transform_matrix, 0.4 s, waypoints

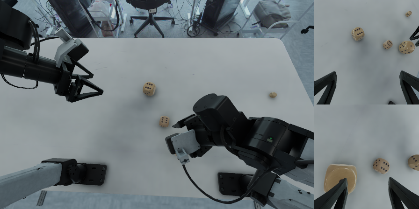R 144 -56 115, 10 55 -83, 85 39 36, 63. L 266 215 231, 22 -60 -76, -74 -62 27, 98. Camera 64 1 551, 40 5 -92, 6 -100 -3
right matrix: -0.524 0.846 0.100 0.144 0.735 0.390 0.554 -0.056 0.430 0.364 -0.826 0.115; gripper: 0.063
left matrix: 0.636 -0.738 0.223 0.266 -0.504 -0.617 -0.604 0.215 0.584 0.272 -0.765 0.231; gripper: 0.098

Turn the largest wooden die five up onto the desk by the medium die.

right matrix: -0.299 0.953 -0.048 0.124 0.931 0.302 0.203 -0.082 0.208 0.016 -0.978 0.101; gripper: 0.098
left matrix: 0.632 -0.745 0.212 0.266 -0.505 -0.603 -0.617 0.213 0.588 0.283 -0.758 0.233
